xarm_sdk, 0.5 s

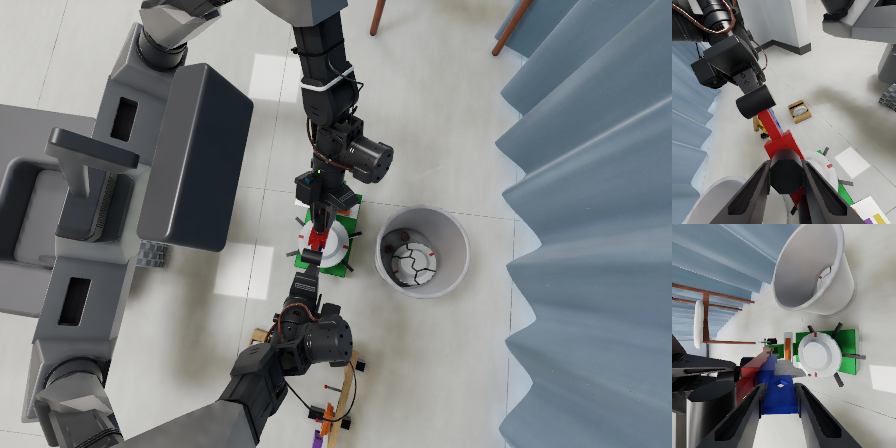R 318 -74 399, 7 74 -67, -6 -67 -74, 28. L 320 21 416, -5 -67 -74, -86 40 -31, 26. Camera 365 -89 1080, -2 16 -99, 99 15 0
right.set_servo_cartesian([317.8, -73.8, 399.5, -132.2, -0.2, -5.4])
right.set_gripper_position(250)
left.set_servo_cartesian([320.0, 20.9, 415.8, -157.5, -36.4, -128.9])
left.set_gripper_position(233)

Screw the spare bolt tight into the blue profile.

right.set_servo_cartesian([317.9, -73.7, 399.5, -132.2, -0.2, -5.4])
right.set_gripper_position(0)
left.set_servo_cartesian([320.8, 20.5, 413.2, -138.5, -1.9, -181.9])
left.set_gripper_position(0)
